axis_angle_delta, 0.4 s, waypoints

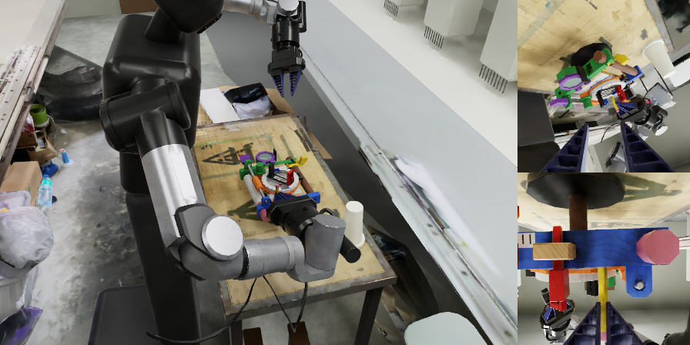R 267 -106 136, -16 92 -35, -98 -18 -1, 7. L 348 252 239, -5 -72 -69, 86 -38 34, 30. Camera 113 -981 905, 9 78 -62, 99 -12 0

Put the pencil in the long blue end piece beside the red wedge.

right position: 0.0 0.0 -0.9; rotation: -0.72 0.65 -0.23 0.2; gripper: 0.0
left position: 0.0 0.0 0.0; rotation: 0.57 0.75 0.35 0.1; gripper: 3.2
